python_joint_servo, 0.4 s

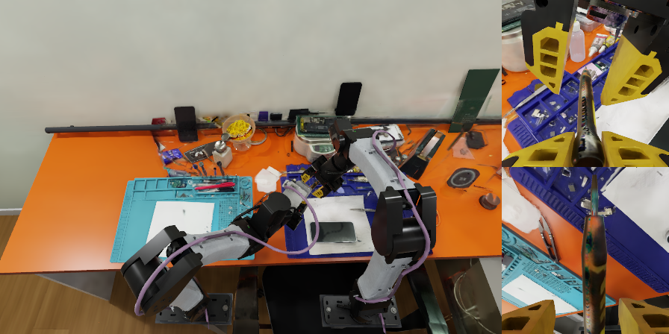R joints 8 104 83 -68 -27 53, 326 -108 133, -4 46 -89, -72 -63 -30, 38. L joints -50 83 33 26 -7 -3, 280 -70 145, 68 -61 -41, -67 -74 -1, 16. Camera -114 48 937, 53 3 -84, 2 -100 -2
right.servo_j([0.134, 1.815, 1.452, -1.179, -0.479, 0.933])
right.gripper.move(0.038)
left.servo_j([-0.867, 1.454, 0.584, 0.448, -0.124, -0.045])
left.gripper.move(0.016)

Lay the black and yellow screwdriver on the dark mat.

right.servo_j([0.143, 1.817, 1.446, -1.200, -0.490, 0.942])
left.servo_j([-0.868, 1.461, 0.588, 0.465, -0.125, -0.051])
left.gripper.move(0.000)
